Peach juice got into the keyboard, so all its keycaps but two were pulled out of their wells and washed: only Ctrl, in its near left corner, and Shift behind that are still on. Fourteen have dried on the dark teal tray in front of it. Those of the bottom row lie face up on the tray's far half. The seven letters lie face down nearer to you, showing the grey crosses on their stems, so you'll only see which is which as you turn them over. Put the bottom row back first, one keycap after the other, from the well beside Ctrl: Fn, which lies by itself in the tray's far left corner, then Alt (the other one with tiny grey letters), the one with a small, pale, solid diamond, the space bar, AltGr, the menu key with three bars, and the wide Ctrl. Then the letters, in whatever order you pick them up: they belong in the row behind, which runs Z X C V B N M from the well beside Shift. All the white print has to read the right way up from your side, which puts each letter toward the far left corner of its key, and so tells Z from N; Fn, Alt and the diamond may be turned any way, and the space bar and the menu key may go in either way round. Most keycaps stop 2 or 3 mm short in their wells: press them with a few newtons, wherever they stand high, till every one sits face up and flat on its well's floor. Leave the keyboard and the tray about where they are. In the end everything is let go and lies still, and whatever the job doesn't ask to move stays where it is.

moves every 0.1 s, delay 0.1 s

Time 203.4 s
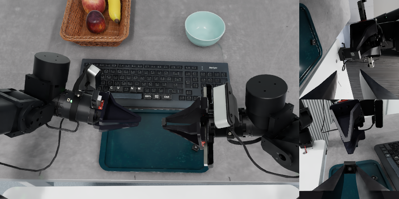C561 R510617306403523509511509599015 L501617302597518484515403481027

R495491498505495509500 L508488501496493492500
R495491499505496509500 L508489501497493493500
R497493499503497507500 L505490501499495495500
R497493498504496509500 L505491502496492492500
R496494498506494513500 L506494502492489489500
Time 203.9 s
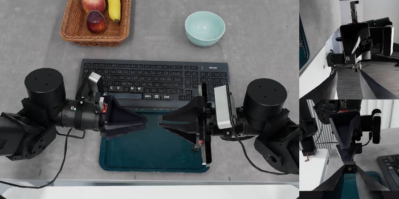C561 R508617307401510504505506600014 L505616301600507494507400494027

R497493498506495511500 L505490502496491491500
R499489498505497507500 L502486504501495494500
R500493498502499502500 L501491503502498497500
R501498498 L500495502
R500499498 L500495502502499498500
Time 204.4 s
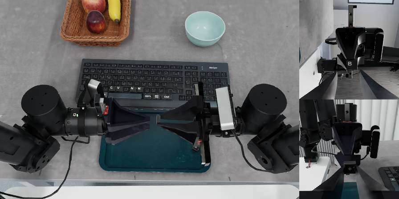C561 R507615307400502502502503600015 L506614302600502498502400497027

L500495501503499498500
L500497501
hold
hold
hold
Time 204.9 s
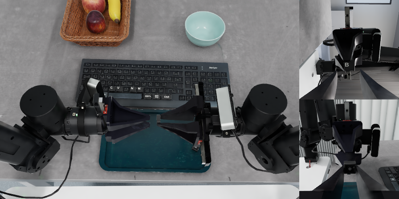C561 R507615307400502502502503600015 L506613302600500499500400495027

hold
hold
L503499501
L506500502
L508500503
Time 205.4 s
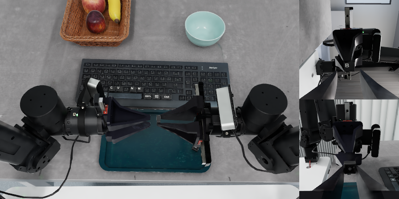C561 R507615306400502502502503600015 L507613302600500499500400495027

L508500503
L505499502
L505500501
L506500500
L504500501
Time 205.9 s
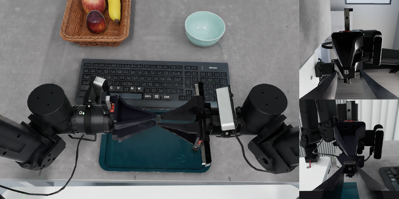C561 R507615306400502502502503600015 L509613303600500499500400495027

L502501501
hold
hold
L501499501500500500494
L500499501500500500494
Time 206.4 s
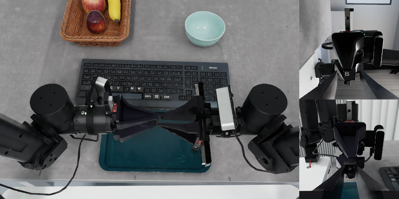C561 R507615306400502502502503600015 L510613303600500499500400495025

L500500500500500501488
L500500500500500501488
L500500500500500500490
L500500500500500500491
L500500500500500500495
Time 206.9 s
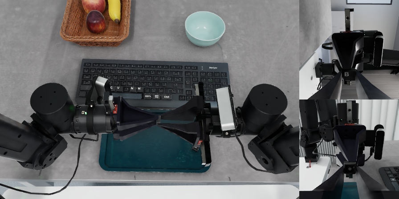C561 R507615306400502502502502600015 L510613303600501499501400495015

L500500500500500500495
L500500500500500500495
L500500500500500500504
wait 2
R500500500500500501514
R500500500500500501509
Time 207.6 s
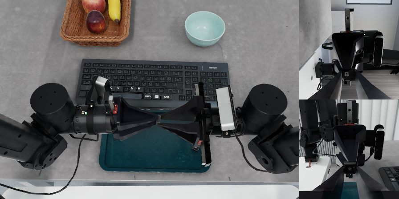C561 R507615306400502502502502600021 L510613303600501499501400495014

R500500500500500500505
hold
hold
hold
R503500500 L496500502
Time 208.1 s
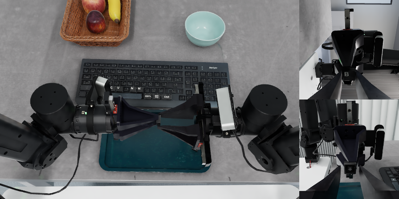C561 R507615306400502502502503600024 L510613303600501499501400495014

R506500500 L492501503
R510502500499501495500 L489504507500500504500
R513504500498502490500 L487506509501500508500
R515510499495503484500 L487511513502500512500
R515514499494504480500 L488515515502500515500
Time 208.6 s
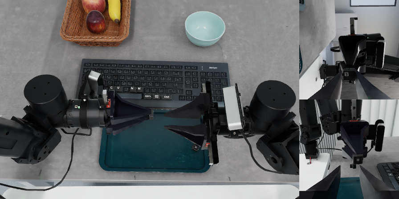C561 R512615306401514504505504600024 L505615309599511502511401493014

R515517499493505478500 L489518517502500518500
R516519499493506478500 L488519518502499519500
R516519499494506478500 L489520518502499519500
R515517500495505478500 L489520519502498519500
R514516500495505479500 L490519520503498519500
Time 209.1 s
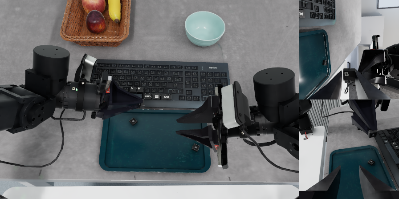C561 R519622306412547509515510598024 L500623319592538505539408490014

R514515499495505479500 L490519520503498520500
R513514499496505479500 L491519521503499520500
R513514499496505480500 L491519521502499519500
R512515500496505480500 L491519521502498519500
R512514500496505480500 L492518521503498519500
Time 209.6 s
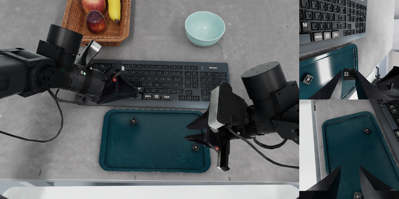C561 R524628305431572510524510596024 L497631329578562510563423488014

R511514501496506480500 L493518520503498519500
R511514501495506480500 L493519520503498519500
R511514501495506480500 L492520520502498519500
R510513501496506480500 L492520519502498518500
R507508501497505487500 L494513510501499512500
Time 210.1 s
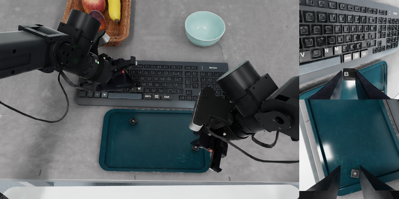C561 R528636304459591508533507594024 L493641339556581515583445487014

R506507501498505489500 L495512508501499511500
R505507501498504488500 L496512509502499511500
R504508502498504488500 L496513510502498512500
R503504502499503493500 L497508506501499508500
R503503501498503493500 L497507504500499507500
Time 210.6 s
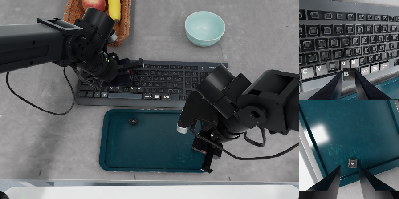C561 R530640304475597506539504592024 L491646343542589519590460486014

R502503501498503491500 L497508503500499508500
R502504501498503490500 L497509503501498509500
R503504502498504490500 L497508503501498509500
R502504502497505487500 L497509503501497513500
R502504501497505483500 L497510502502497517500
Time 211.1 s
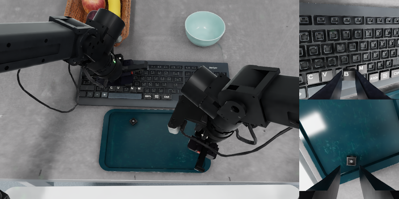C561 R531642304491600503542501591024 L490649346529593521595473486014

R502502500498504488500 L497507499501498512500
R504499500499503494500 L496504499500498505500
R503497501 L496502501499497502500
R501498501 L497501501
R501499501 L498502500
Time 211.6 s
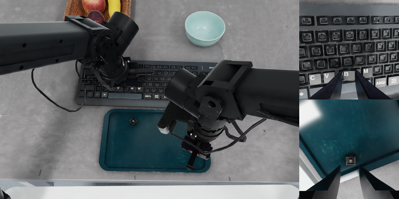C561 R531643304501600501545499589024 L490651345520595523598483487014

R501498502 L498502500
R501498501 L498501500
hold
hold
hold
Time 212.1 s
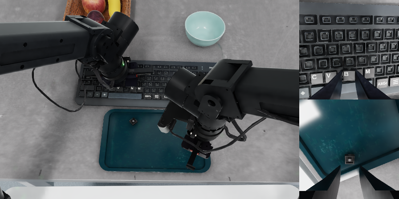C561 R531643305502600501545498589024 L489651345519596522598483488014

hold
R500506500 L499504498
R500511500500499500500 L498507497
R500510499 L498506497
R500509500 L499503498
R500509500 L500502499
R501510499 L499502499
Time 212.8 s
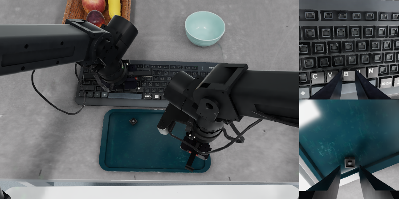C561 R531646305502600501545498589024 L488653344519596522598484488014

R501509499500498500500
R501508499 L499501498
R501507499 L499501497
R501506499 L498501497
R501506499 L496501497
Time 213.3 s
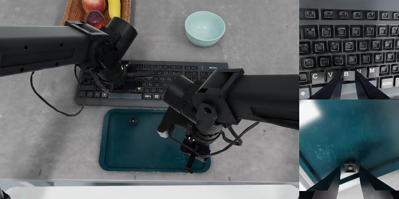C561 R531649305501600501545498590024 L488653344519595523598483488014

R501505499 L496501498
R501503499 L497500499
R501502499 L499500499
R502502499
R502502499
R501502499 L499500499
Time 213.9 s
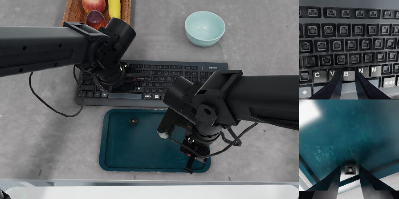C561 R531650305502600501544498590024 L488654344519596522598483489014

hold
hold
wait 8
R500500500500500500494 L499500499500500500514
R500500500500500500494 L499500499500500500506
R500500500500500500488
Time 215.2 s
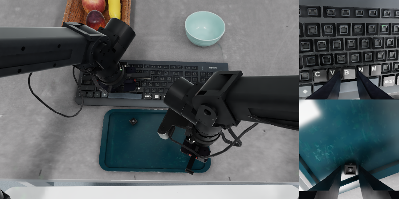C561 R531650304502600501544498590019 L487653343519596522598483488023

R500500500500500500490
R500500500500500500492 L502500501
R500500500500500500495 L502500501
R500500500500500500495 L502500501
R500500500500500500504 L502499501495500505500
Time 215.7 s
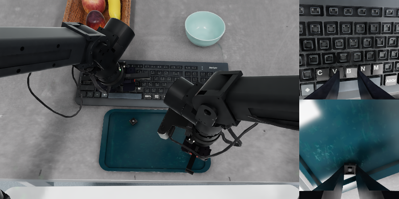C561 R531650304502600501544498590015 L487653343519596522598484488021

L503497500489499511500
L501496497486499514500
L498497493485499516500
L496499493489499511500
L495500494495499505500
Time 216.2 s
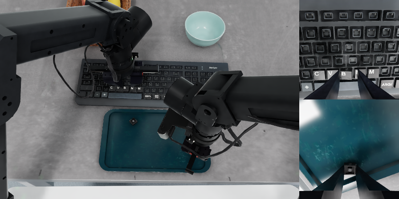C561 R531650304502600501544498590015 L488653343501600505599499490021

L498499497
hold
hold
hold
hold
hold
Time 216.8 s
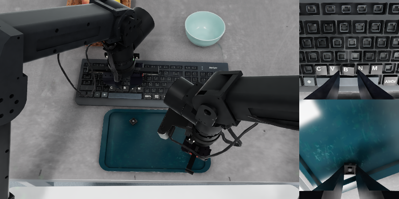C561 R531650304502600501544498590015 L487652343500600504600500490021

L500501500500499500494
L500502500500500500494
L500504501500500500490
L501507501500500500492
L500508500
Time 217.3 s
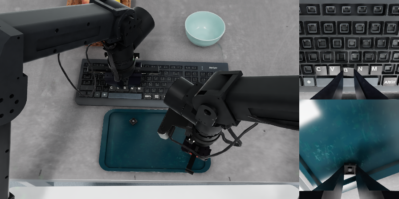C561 R531650304502600501544498590015 L487653343500600504600500491007

L500509500
L499507500
L499505499
L499503499
L499503499
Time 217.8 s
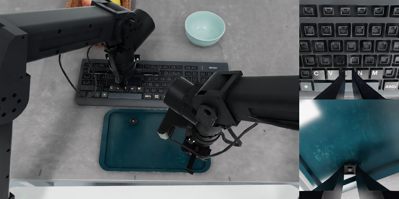C561 R531650304502600501544498590015 L488654343500600505600500491006

L499503499
L499503499
L499503499
L499503499
L499503499
R500497500501500502500 L500498498499500498522
R500493500501499504500 L499493497499500496522
R498487500503497512500 L499486493498500489512
R496483500504496518500 L500479490499501483500
R492479500504495521500 L505474488500501478500
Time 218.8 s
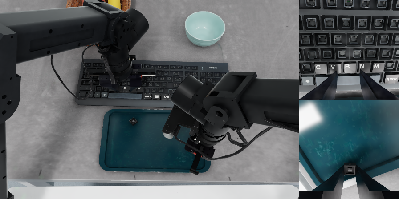C561 R531645304486599505541501591015 L487650339515599502599486492027

R490478501504494522500 L509473485500502477500
R488477501505494522500 L509473483500502477500
R487477501505494522500 L509474482500501477500
R486477501505494522500 L510474481500501476500
R486477501505494522500 L511474481501501476500
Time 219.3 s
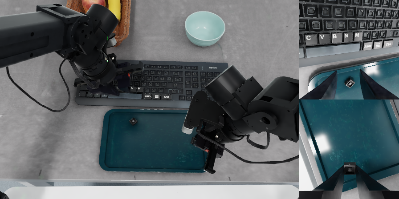C561 R528637304457590509534507594015 L490640331544590501590456493027

R485476501505494522500 L511474480501501476500
R484476502506494522500 L511475480501501476500
R483476502506493523500 L511475480500501476500
R483476502506493523500 L511474480500501476500
R483475502506494523500 L512474480501501476500
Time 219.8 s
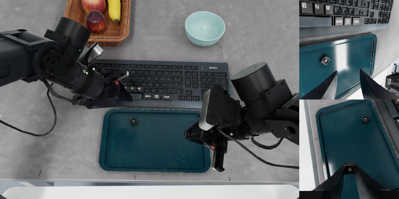C561 R522629305430570510524510597015 L494631320572570500569428494027

R483475502506494523500 L512474479501501476500
R482475502506494523500 L513474479501501476500
R481475501506494523500 L513474479501501476500
R482476502506495522500 L513475481501501477500
R484479502505495520500 L513476484502501480500
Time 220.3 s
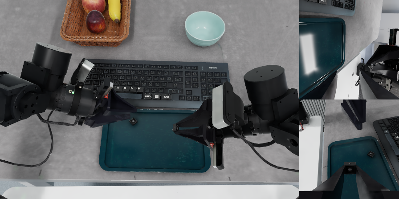C561 R515621305410543508513509599015 L498622309591542500542409497027

R486482502505496516500 L512478488502501483500
R488484501504497515500 L511480491502502484500
R490487501504497513500 L509483492502502485500
R491488500504497512500 L508484493503501487500
R492489500504497511500 L508485494503501489500
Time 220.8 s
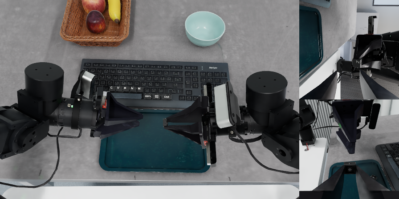C561 R510617306403522506508506600015 L503617304598521500521402498027

R494491499503497509500 L507486496503501491500
R494491499503497511500 L507488497503501488500
R494492499504496515500 L508490497503501484500
R495491499505496515500 L507487498503501484500
R497488499505497511500 L504483499505501488500
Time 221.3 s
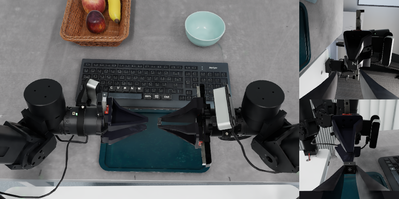C561 R507617307400507503503505600015 L505617303600506500506400500027

R499490499503499505500 L502486499505501493500
R500494498 L501491498503501497500
R500498499 L500494498
L500495498
L500496498
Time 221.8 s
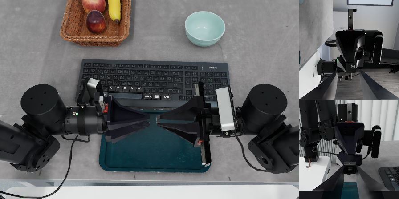C561 R507615307400502502502502600015 L506614303600501500501400497027

L500496498
L500497499
hold
hold
hold
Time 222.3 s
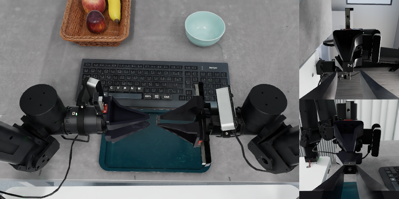C561 R507615307400502502502502600015 L506613303600500499500400496027

hold
L504500500
L507500500
L508501501
L508501502
L507501502
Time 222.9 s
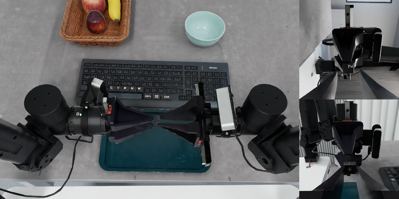C561 R507615306400502502502502600015 L508613302600500498500400496027

L507500503
L504500503
L502501502
L501502502
L500502502
